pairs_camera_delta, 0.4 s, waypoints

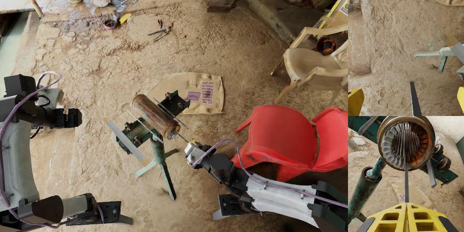R 69 117 796, -59 -52 62, 56 -81 -16, 0. L -390 15 686, -2 11 99, 100 -7 2, 94. Camera 1583, -1 -52 -86

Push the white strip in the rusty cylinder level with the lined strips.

R: position x=-3 y=-3 z=+2 rotation rx=+0.3 ry=-0.4 rz=+0.2 | L: position x=+0 y=+0 z=+0
